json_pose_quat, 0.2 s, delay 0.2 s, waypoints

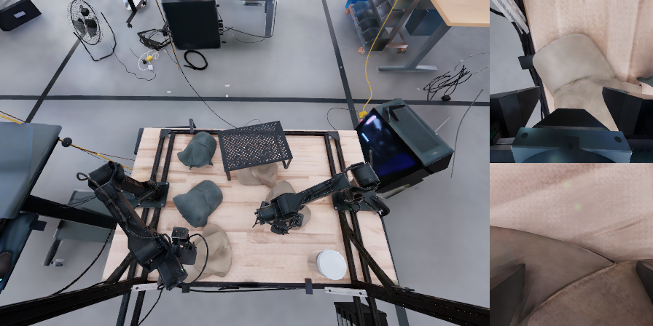R -96 -134 29, 0 -3 -100, 32 95 -3, 80. L -267 254 127, -11 -8 -99, 99 -9 -11, 80. Camera -256 19 927, 43 1 -90, 1 -100 0
{"right": {"position": [-0.096, -0.134, 0.029], "rotation": [0.004, 0.164, 0.986, -0.015], "gripper": 0.080}, "left": {"position": [-0.267, 0.254, 0.127], "rotation": [0.007, -0.735, -0.675, 0.070], "gripper": 0.080}}

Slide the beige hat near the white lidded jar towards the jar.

{"right": {"position": [-0.054, -0.150, 0.028], "rotation": [0.005, 0.244, 0.970, -0.015]}, "left": {"rotation": [0.007, -0.733, -0.676, 0.071]}}
